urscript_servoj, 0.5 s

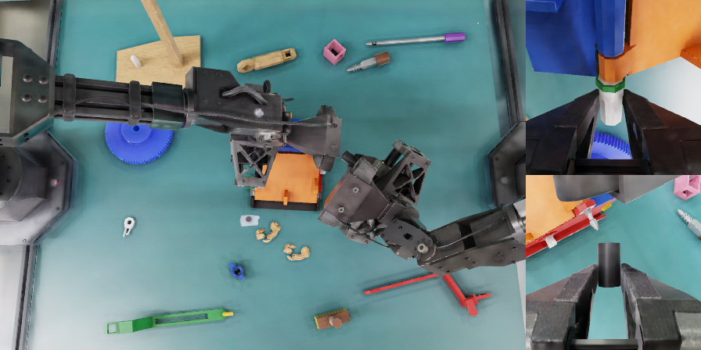R joints 26 8 37 -56 63 84, 16 -121 104, 69 32 -65, 70 -53 48, 15. L joints 4 27 2 10 75 5, 61 56 68, 12 23 -97, -99 6 -11, 13. Camera -156 -7 792, 22 4 -97, 0 -100 -5
servoj([0.4496, 0.1354, 0.6400, -0.9818, 1.1001, 1.4692]) # right
rq_move(203) # right
servoj([0.0685, 0.4780, 0.0329, 0.1674, 1.3025, 0.0835]) # left
rq_move(210) # left

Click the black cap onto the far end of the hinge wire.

servoj([0.4183, 0.1117, 0.7955, -1.1862, 0.9609, 1.2660]) # right
rq_move(255) # right
rq_move(255) # left
